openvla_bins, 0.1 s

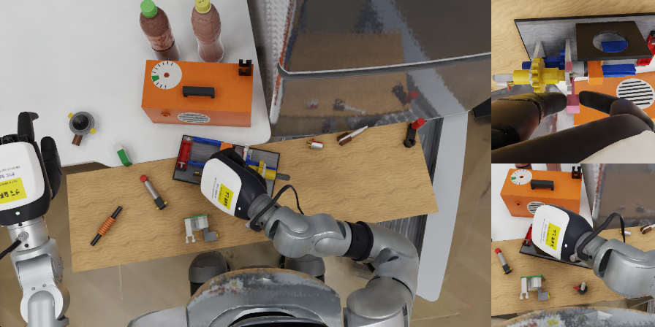R -17 9 782, 11 -31 95, -97 -23 4, 13, tips -19 107 184, -18 134 192, -18 100 111, -38 101 108, -57 106 101. L -343 -56 629, -4 -67 74, -13 -74 -67, 35, tips 10 97 192, 12 148 197, 12 102 112, 31 108 109, 49 113 101. Camera 891, 0 -21 -98

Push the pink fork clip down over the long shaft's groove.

128 128 129 128 128 128 0 128 128 128 128 128 128 128 128 128 128 128 128 128 128 128 128 128 128 128 128 128 98 128 128 128 128 128 128 128 128 128 128 128 128 128 128 128
